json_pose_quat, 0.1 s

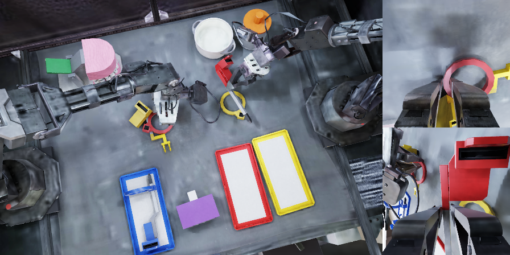R 133 -157 77, -12 75 -65, 29 -60 -75, 9. L 128 51 15, -4 17 -98, -98 16 7, 8. Camera -159 20 887, 24 -5 -97, -23 -97 -1
{"right": {"position": [0.133, -0.157, 0.077], "rotation": [0.419, -0.894, -0.161, -0.006], "gripper": 0.009}, "left": {"position": [0.128, 0.051, 0.015], "rotation": [0.041, -0.643, 0.761, 0.078], "gripper": 0.008}}

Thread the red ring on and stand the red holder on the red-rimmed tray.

{"right": {"rotation": [0.419, -0.893, -0.162, -0.006], "gripper": 0.000}, "left": {"position": [0.129, 0.050, 0.028], "rotation": [0.041, -0.644, 0.761, 0.073], "gripper": 0.000}}
